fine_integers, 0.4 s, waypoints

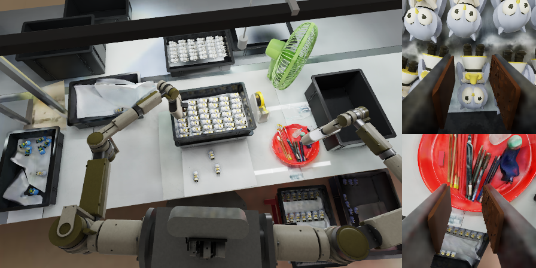R 448 -506 202, 8 3 -100, 40 -91 0, 27. L 636 147 121, 3 -24 -97, -99 -13 0, 30. Camera 40 7 1273, 38 3 -93, 3 -100 -2
44833,-50561,20166,-30548,-6443,-1298,2723,63606,14663,12055,22323,-19528,2737,3024

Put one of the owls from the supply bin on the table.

44835,-50553,20166,-30548,-6445,-1298,2764,63606,14650,11486,22324,-19535,2741,1474
